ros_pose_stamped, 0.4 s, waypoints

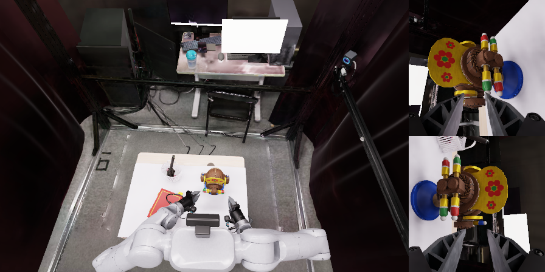R 297 -134 233, 91 34 -23, 26 -5 96, 26. L 330 46 221, 67 -62 -40, -48 5 -87, 26. Camera -105 -16 1518, 54 3 -84, 4 -100 -1
right_pose: {position: {x: 0.2971, y: -0.1341, z: 0.2328}, orientation: {x: 0.489, y: 0.612, z: 0.535, w: 0.317}}
right_gripper: {position: 0.0255}
left_pose: {position: {x: 0.3300, y: 0.0461, z: 0.2206}, orientation: {x: -0.446, y: 0.709, z: -0.526, w: 0.144}}
left_gripper: {position: 0.0256}

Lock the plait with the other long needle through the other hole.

right_pose: {position: {x: 0.2981, y: -0.1329, z: 0.2342}, orientation: {x: 0.487, y: 0.610, z: 0.541, w: 0.314}}
right_gripper: {position: 0.0243}
left_pose: {position: {x: 0.3240, y: 0.0569, z: 0.2264}, orientation: {x: -0.449, y: 0.712, z: -0.520, w: 0.143}}
left_gripper: {position: 0.0247}
